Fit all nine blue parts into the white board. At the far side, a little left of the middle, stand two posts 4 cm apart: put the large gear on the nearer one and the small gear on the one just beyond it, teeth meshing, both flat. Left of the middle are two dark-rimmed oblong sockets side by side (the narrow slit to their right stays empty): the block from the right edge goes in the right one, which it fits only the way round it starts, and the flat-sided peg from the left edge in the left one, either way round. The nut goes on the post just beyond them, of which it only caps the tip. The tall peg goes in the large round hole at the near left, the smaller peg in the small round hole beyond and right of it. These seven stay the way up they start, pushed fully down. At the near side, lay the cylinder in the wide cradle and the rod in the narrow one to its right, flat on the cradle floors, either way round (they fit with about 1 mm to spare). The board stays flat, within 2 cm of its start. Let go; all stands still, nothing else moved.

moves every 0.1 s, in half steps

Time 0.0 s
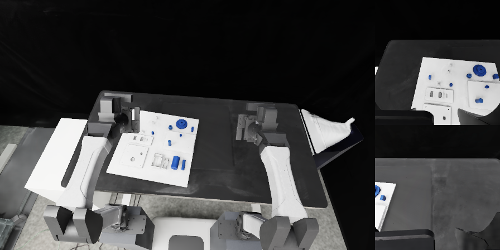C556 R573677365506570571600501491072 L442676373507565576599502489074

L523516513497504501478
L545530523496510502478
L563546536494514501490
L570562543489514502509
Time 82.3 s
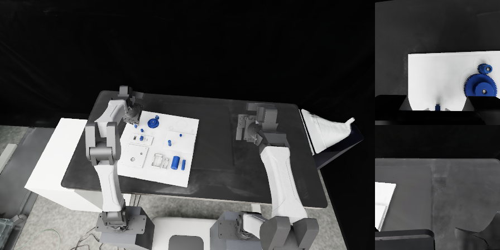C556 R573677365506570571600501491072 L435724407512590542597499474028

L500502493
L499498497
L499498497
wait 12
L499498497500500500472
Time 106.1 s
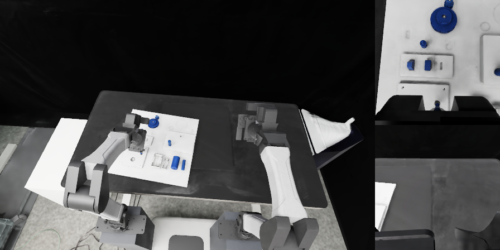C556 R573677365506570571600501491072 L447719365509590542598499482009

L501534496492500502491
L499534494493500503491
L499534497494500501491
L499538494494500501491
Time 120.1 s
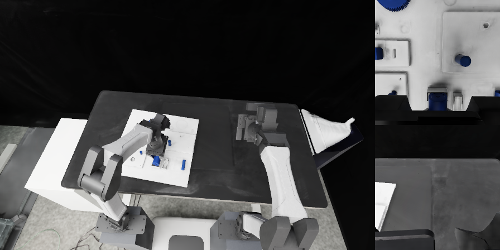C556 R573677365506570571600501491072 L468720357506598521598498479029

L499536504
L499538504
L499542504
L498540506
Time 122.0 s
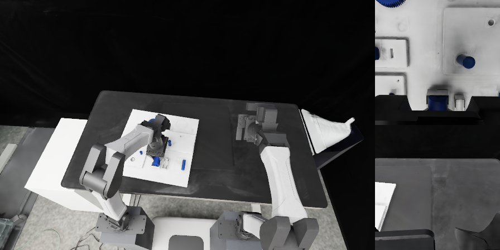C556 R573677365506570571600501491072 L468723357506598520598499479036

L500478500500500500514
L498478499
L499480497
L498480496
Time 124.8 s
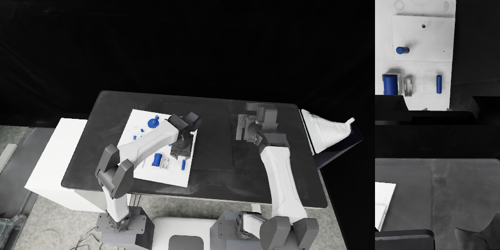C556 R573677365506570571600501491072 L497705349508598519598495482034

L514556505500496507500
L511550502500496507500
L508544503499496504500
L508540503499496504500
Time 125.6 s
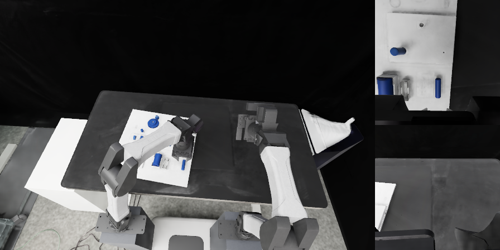C556 R573677365506570571600501491072 L498710349506598518598497483034

L503522499
L503508502
L502500504
hold
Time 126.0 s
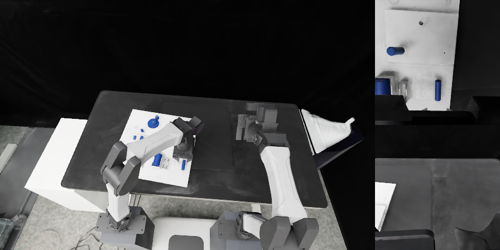C556 R573677365506570571600501491072 L499712349505598518599498484034

hold
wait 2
L501520503
L501538506
L501544506
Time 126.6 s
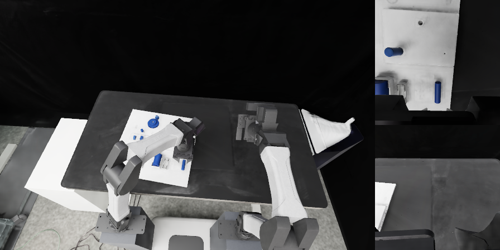C556 R573677365506570571600501491072 L499715349505598518599498484034

L500544507
L502536511
L504530512
L502526511
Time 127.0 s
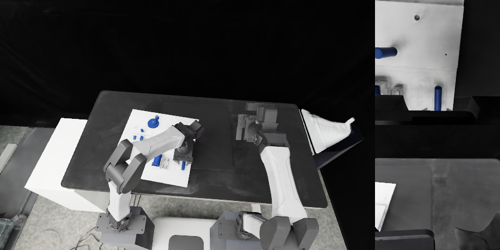C556 R573677365506570571600501491072 L499721349504598518599498484034

L500524510
L499522512
L498522511
L498522511
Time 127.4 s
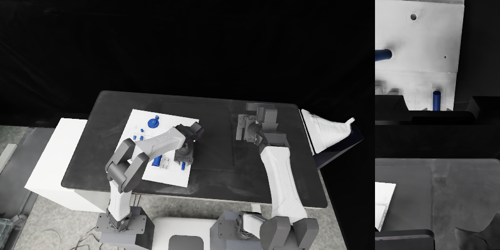C556 R573677365506570571600501491072 L500724350505598518599498484034

L497518508
L495512507
L495506507
L495504504
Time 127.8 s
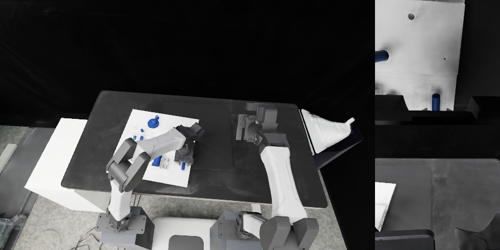C556 R573677365506570571600501491072 L500725350505598519599498484034

L493504503
L493504503
L493504503
L495502504
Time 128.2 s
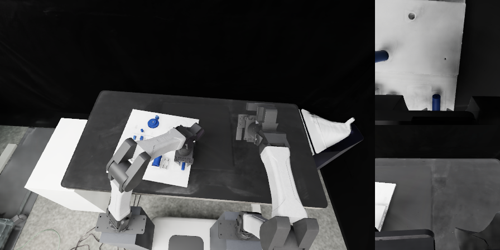C556 R573677365506570571600501491072 L500725351505598519599498484034

L495502504
hold
hold
hold
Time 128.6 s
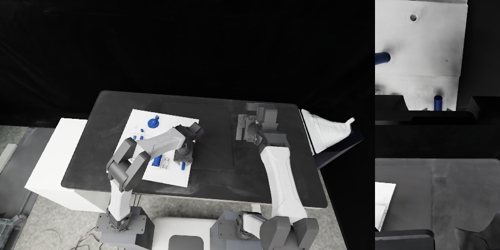C556 R573677365506570571600501491072 L499726351505598519599498484034

hold
L501500498500500500466
L501500498500500500466
L501500498500500500480
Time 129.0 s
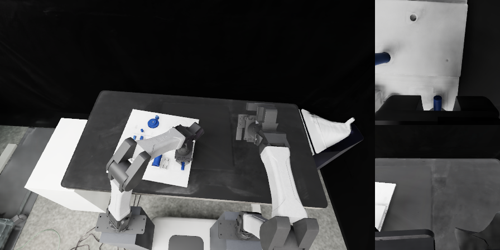C556 R573677365506570571600501491072 L499726351505598518599498483011

L501500498500500500489
L501500498500500500489
L501500498500500500489
L501484498
L501468498
L501446498
L501424498
L479418503
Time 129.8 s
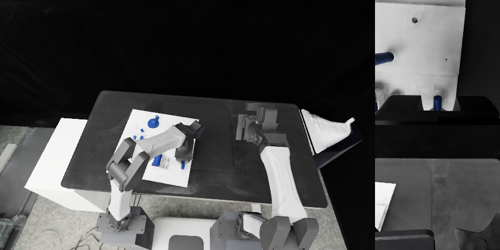C556 R573677365506570571600501491072 L499722351504598518599499483011

L453420502503502499490
L422432497501504498490
L406436499501506498490
L405450493500508500490
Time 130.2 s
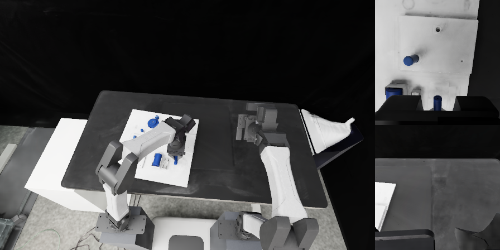C556 R573677365506570571600501491072 L489715354504598520599499485011

L420468489500510500490
L434480486498512499490
L460482487499510497490
L482488495501508496490
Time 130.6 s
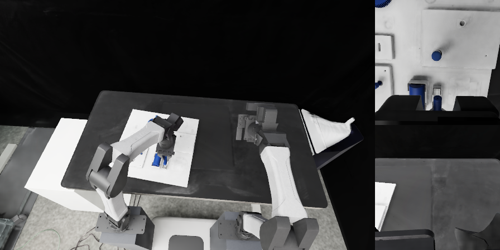C556 R573677365506570571600501491072 L479716353502599517598501482011

L495496497503506495490
L499504497505504493490
L502506501507502493490
L505500506507502493490
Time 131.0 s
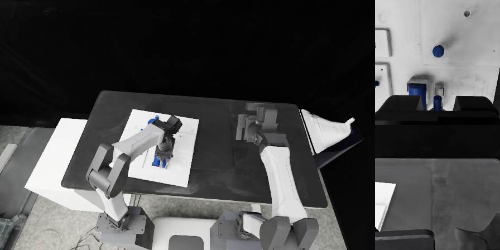C556 R573677365506570571600501491072 L477719351502599515598501480011

L509490511508502491490
L509490511508502491490
L506494509507502493490
L505500506506500495490
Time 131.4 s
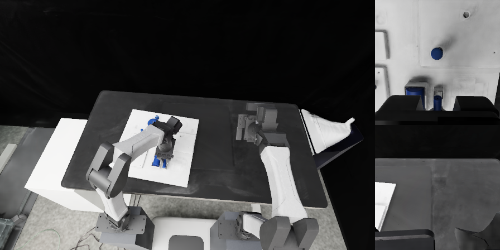C556 R573677365506570571600501491072 L478721352503599516598500480011

L505500506506500495490
L505496506506500495490
L505492506505500493490
L505488506503500495490
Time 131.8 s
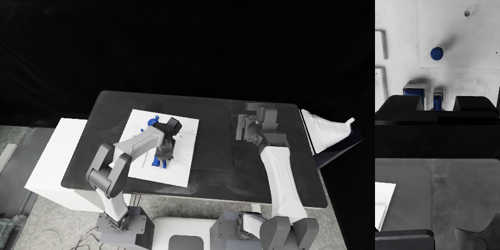C556 R573677365506570571600501491072 L478722352503598517598500480011

L505486506503500495490
L504486505503500495490
L504486505503500495490
L504488505
L504488505
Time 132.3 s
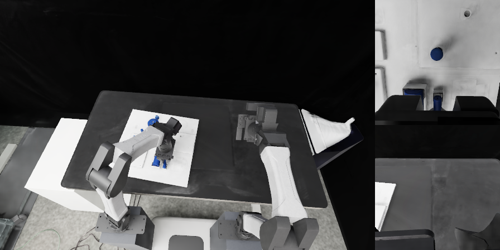C556 R573677365506570571600501491072 L478722352504599517598499480011

L504488505
L504488505
L504488505
L502492504
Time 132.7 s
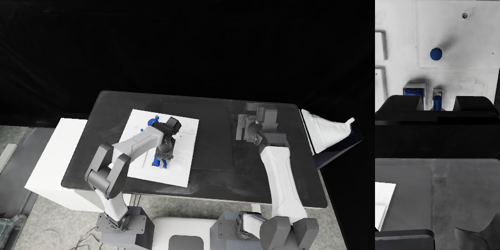C556 R573677365506570571600501491072 L478721352505598518598499480011

L502494504
L502498504
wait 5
L501502503
L501506503499500502490
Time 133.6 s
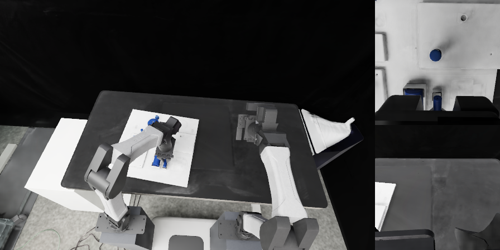C556 R573677365506570571600501491072 L478721353506598518598498480011

L500510500496500502490
L498514499495500504490
L496520495494500505490
L495524494491500506490
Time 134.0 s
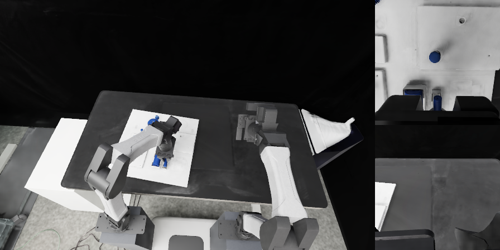C556 R573677365506570571600501491072 L479720353506598519598498480011

L495530497491500506490
L496534499491500506490
L496532499492500504490
L497532501494500505490
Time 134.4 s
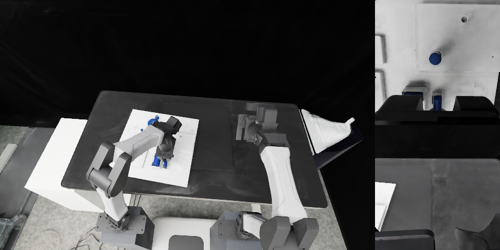C556 R573677365506570571600501491072 L479722354505598518598498480011

L498532503495500504490
L497532501494500505490
L496536499492500504490
L496540499492500504490
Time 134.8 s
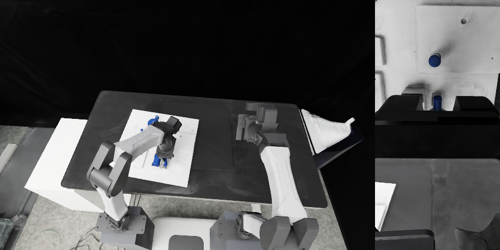C556 R573677365506570571600501491072 L479722354506598518598498480011

L497540498492500504490
L497540498494500505490
L497540498494500505490
L497540498494500505490
L497540498494500505490
L497540498494500505490
L497540498494500505490
L497540498494500505490
L497530498494500505490
L498520499494500505490
L498510499494500505490
L498500499494500505490
